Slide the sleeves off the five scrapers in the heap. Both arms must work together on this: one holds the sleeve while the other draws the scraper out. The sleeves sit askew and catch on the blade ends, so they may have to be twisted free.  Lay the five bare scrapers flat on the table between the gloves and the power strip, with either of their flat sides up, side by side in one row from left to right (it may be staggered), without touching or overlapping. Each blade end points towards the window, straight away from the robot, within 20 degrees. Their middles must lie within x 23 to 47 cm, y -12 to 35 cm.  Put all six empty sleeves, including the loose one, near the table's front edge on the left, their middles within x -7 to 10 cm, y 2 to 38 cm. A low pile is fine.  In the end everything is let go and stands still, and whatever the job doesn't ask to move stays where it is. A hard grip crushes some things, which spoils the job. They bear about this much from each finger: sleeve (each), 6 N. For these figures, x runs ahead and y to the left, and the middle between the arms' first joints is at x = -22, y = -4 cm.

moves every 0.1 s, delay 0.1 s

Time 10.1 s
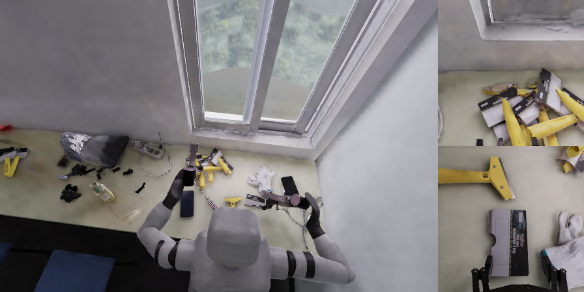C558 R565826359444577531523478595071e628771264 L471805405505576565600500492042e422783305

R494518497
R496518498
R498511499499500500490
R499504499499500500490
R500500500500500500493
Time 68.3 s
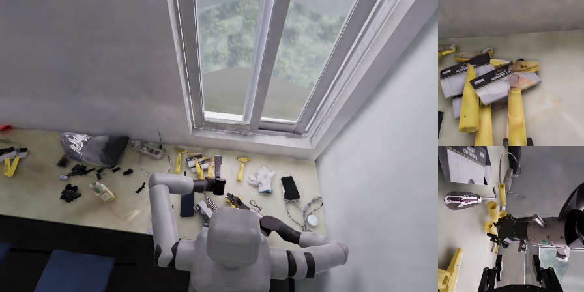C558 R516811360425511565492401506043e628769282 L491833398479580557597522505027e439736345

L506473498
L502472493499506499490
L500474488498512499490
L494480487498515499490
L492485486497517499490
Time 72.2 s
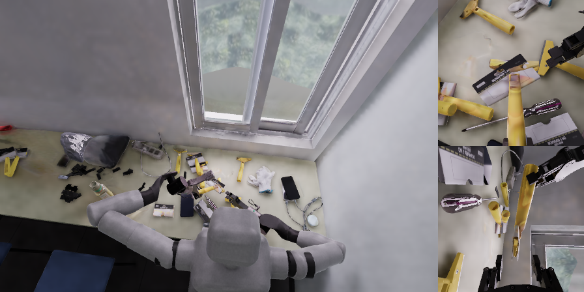C558 R513812363426514566493401514043e626771284 L477808364534591523542507410027e394718308

R488500510496501501500
R489500508
R489503508
R489501508
R493500505
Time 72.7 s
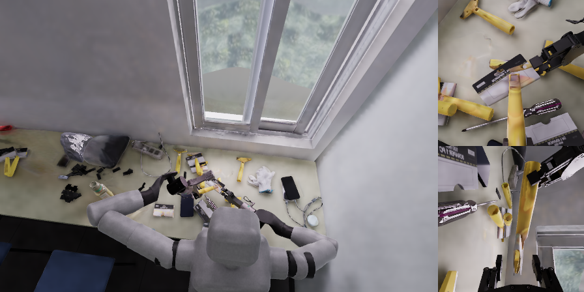C558 R507814369427517566494402518043e621775288 L478808364534591523542507410027e394718308

R494500504
R494501504
R493501505
R493501505
R493501504
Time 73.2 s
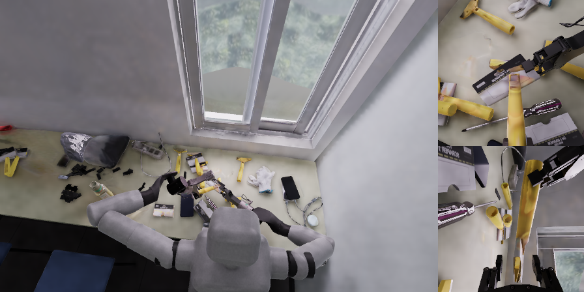C558 R505814371427517566494402518043e619776290 L478808364534591523542507410027e394718308

R494501503
R496500501499500500477
R498500500499500500477
R498498500500499501485
R498499499
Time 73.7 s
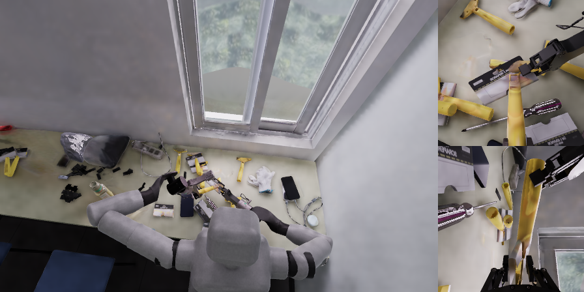C558 R503814372427517566494402519024e617777291 L478808364534591523542507410027e394718308

hold
hold
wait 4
L503501496500493501490
L506502492500485502490
L509502490500485502490
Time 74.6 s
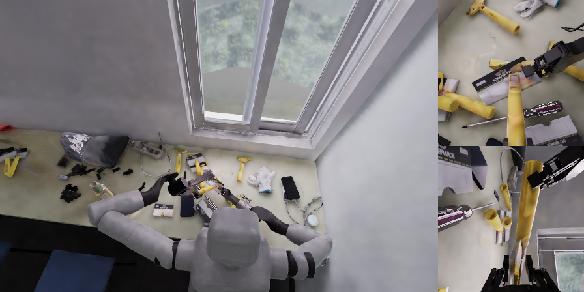C558 R503814372426516566495402519023e617777291 L478807364532591525547507412027e394719308

L510502492500485502490
L512502495500485502490
L514501496500485503490
L515501504500492502490
L515503510e513503519
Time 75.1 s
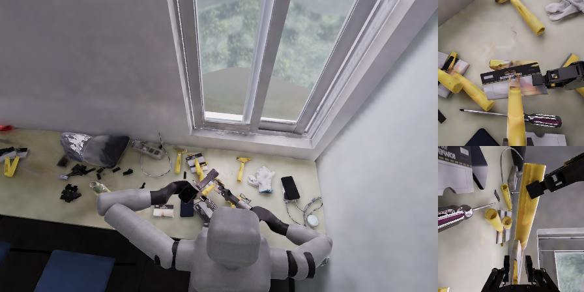C558 R503814372426516565495402519022e617777291 L483808361519592533572510432027e399719317

L512503515e511504515
L510502513
L508502511
L505502506
L505502505
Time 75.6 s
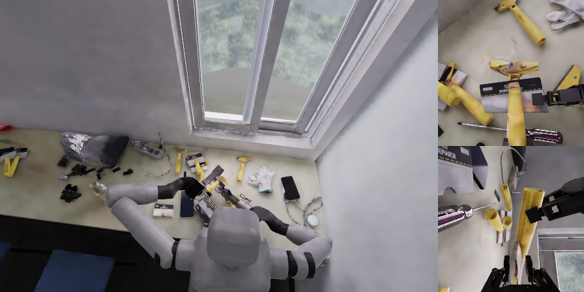C558 R503814372426516565495402519022e617777291 L488809367519592534572510432027e405719324

L505501505
L505501505
L505502506
L506502506
L505502504
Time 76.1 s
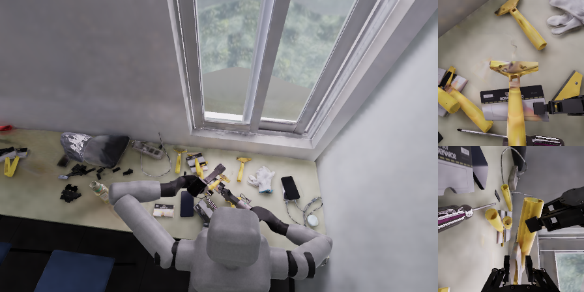C558 R503814372426516565495402519022e617777291 L491809370519592534573510432027e407719327

L503501502
hold
hold
hold
R504500508500497498500 L505506504501498499490
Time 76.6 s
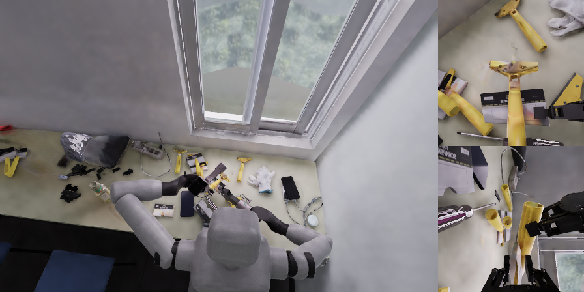C558 R503814372426516565495402519022e617777292 L492809371519592534573510432027e409720328

R509502515500493496500 L509510509502495498490
R515503523500492495500 L511515511503494498490
R516504526500492495500 L513517512503493498490
R514506526500492495500 L513520511503494498490
R514508524500492495500 L512520511503494498490
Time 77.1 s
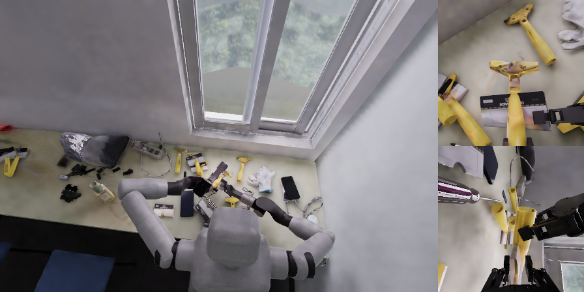C558 R507817379419523554486403519022e618773297 L497815376519590540580510440027e414724333

R511508522501492495500 L511522510503494498490
R510510520500493495500 L511522511503494498490
R508512518500493495500 L509523510503495499490
R508513518500493495500 L509523510503495499490
R507512517500494496500 L508524508502495499490e512524505
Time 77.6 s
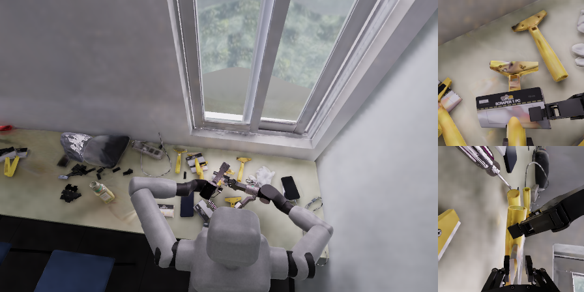C558 R512823387414531540474405517022e616769305 L503825382518586548586510450027e421731338

R507512516501494496500 L508524508502495499490e512525504
R504507510501496498500 L505515504501497499514
R501501506 L501505500500499500514
L499501500500500500511
hold
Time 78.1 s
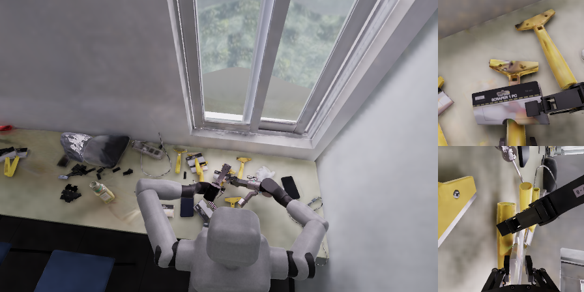C558 R514826392412534535469406515022e611768310 L506832385517585550589509455038e425738339

hold
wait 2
L496492499
L494483497500500499500
L493471499500500498500
L492464500499500497500
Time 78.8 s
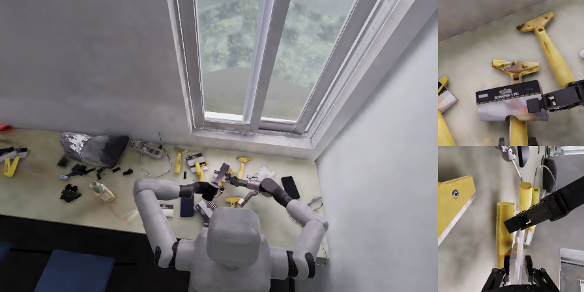C558 R514826392412534535469406515022e611768310 L504829384517585550589509455039e423737339

L495474502
R498500495 L505486515501500497500e499500499
R496500491 L514493526500500497500e509504505
R497502489 L514493529500499497500
R496503487 L516499527499500497500
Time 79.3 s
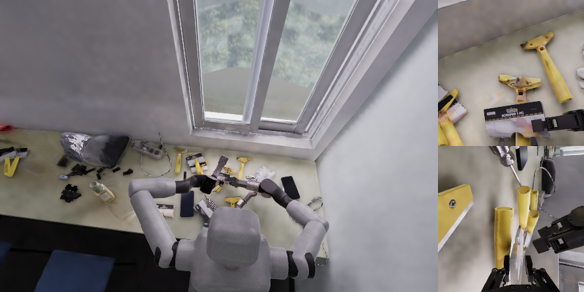C558 R513826390412533535470406514022e612769309 L505819391521584550589504455039e420734337

R495502484 L517505529
R496502488 L512505520
R497502488 L510511513500500499500
R495501485 L511518513
R496502487 L507514508
